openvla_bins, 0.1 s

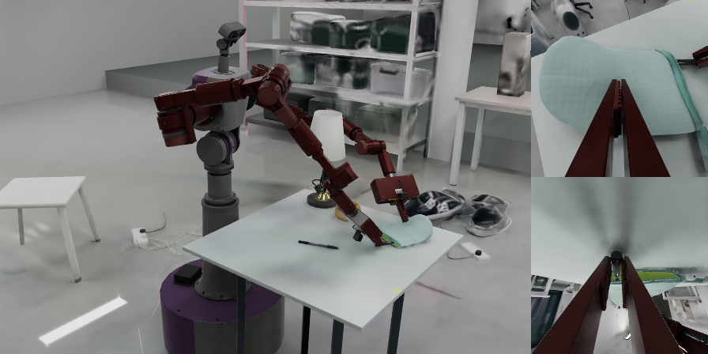R 386 222 1801, 61 65 46, -33 -32 89, 10. L 505 150 1900, 21 90 -39, -96 10 -28, 0. Base. Camera 848, 0 -94 -34

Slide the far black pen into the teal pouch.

135 125 132 127 127 127 0 128 128 128 128 128 128 0 128 128 128
